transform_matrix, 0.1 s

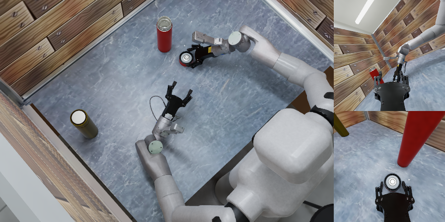R 549 -222 38, 58 49 -65, 64 -77 -1, 69. L 443 -51 159, 24 -91 35, -79 -39 -47, 69. Camera 137 357 1508, 20 -21 -96, -72 -69 0
right matrix: 0.509 0.638 0.577 0.549 0.411 -0.770 0.488 -0.222 0.756 -0.011 -0.654 0.038; gripper: 0.069
left matrix: -0.563 -0.791 0.239 0.443 0.160 -0.388 -0.908 -0.051 0.811 -0.473 0.345 0.159; gripper: 0.069

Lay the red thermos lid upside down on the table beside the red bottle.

right matrix: 0.508 0.638 0.579 0.531 0.415 -0.770 0.485 -0.239 0.755 -0.007 -0.656 0.068; gripper: 0.070
left gripper: 0.070
